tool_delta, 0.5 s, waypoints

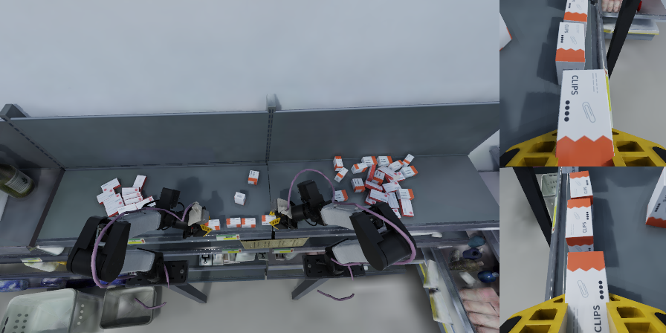R 72 912 345, -85 52 -2, -1 2 100, 19. L -161 920 322, 84 54 0, 6 -9 -99, 19. Camera 953, -1 84 54, 100 1 0

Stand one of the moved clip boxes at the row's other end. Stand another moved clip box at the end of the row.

R508500502502504497481 L517489498504507509481
